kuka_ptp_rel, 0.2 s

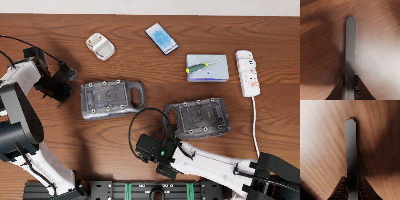R joints 65 94 45 -47 0 -5, 98 -49 21, -4 -9 -100, 93 -36 -1, 9. L joints 18 118 75 -47 7 49, 352 357 16, 5 -10 -99, -49 -87 6, 9. Camera 64 34 792, 33 -1 -94, 0 -100 1

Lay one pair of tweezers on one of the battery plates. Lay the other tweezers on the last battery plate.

R: PTP_REL {A1 0.01, A2 -4.03, A3 6.50, A4 -10.16, A5 0.12, A6 -0.24}
R: GRIP(1.5)
L: PTP_REL {A1 -0.06, A2 -3.00, A3 5.39, A4 -8.45, A5 -0.13, A6 -0.08}
L: GRIP(2.5)
